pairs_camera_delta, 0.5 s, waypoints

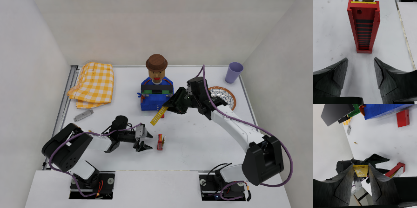R 51 9 852, -68 -6 73, 56 60 57, 30. L -28 194 925, 96 17 24, -1 84 -54, 58. Camera 935, -2 -53 -85

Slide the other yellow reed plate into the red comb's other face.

R: position x=-17 y=-2 z=-81 rotation rx=+47.5 ry=-11.0 rz=-30.5 grip=-30 | L: position x=+7 y=+0 z=-8 rotation rx=+0.8 ry=+3.8 rz=+0.8 grip=+1
